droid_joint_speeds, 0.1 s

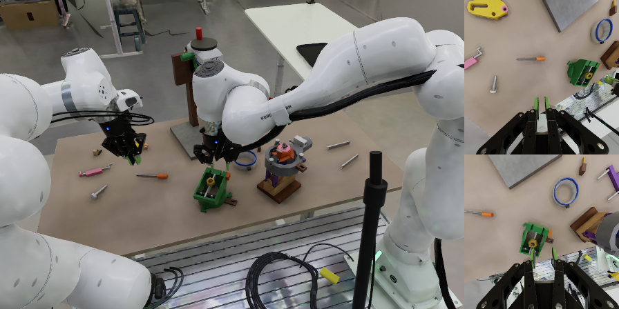R joints 63 5 -6 -115 -8 118 78, 312 64 141, 10 -8 -99, -24 -97 5, 41. L joints -34 -27 23 -143 -2 117 10, 386 303 164, -9 -21 -97, -36 -90 22, 18. Camera -397 231 834, 72 -21 -66, -28 -96 0

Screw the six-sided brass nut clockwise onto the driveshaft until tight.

[0.02, 0.19, 0.04, 0.10, -0.06, 0.07, -0.13, 0.52, 0.05, -0.01, 0.02, 0.01, 0.03, -0.03, 0.02, 0.80]
